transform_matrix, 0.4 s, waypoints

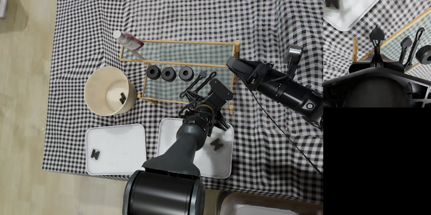R 483 223 367, 51 86 -1, 0 1 100, 9. L 393 283 204, 32 -1 -95, 64 74 21, 11. Camera 296 211 931, 11 31 -95, 8 -95 -30
right matrix: -0.859 -0.002 0.511 0.483 0.511 0.009 0.859 0.223 -0.007 1.000 -0.007 0.367; gripper: 0.009
left matrix: -0.700 0.637 0.322 0.393 0.669 0.743 -0.015 0.283 -0.249 0.205 -0.947 0.204; gripper: 0.011

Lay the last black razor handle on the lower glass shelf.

right matrix: -0.861 -0.001 0.509 0.481 0.509 0.011 0.861 0.224 -0.006 1.000 -0.009 0.366; gripper: 0.000
left matrix: -0.694 0.640 0.330 0.468 0.673 0.739 -0.020 0.278 -0.257 0.208 -0.944 0.206; gripper: 0.000
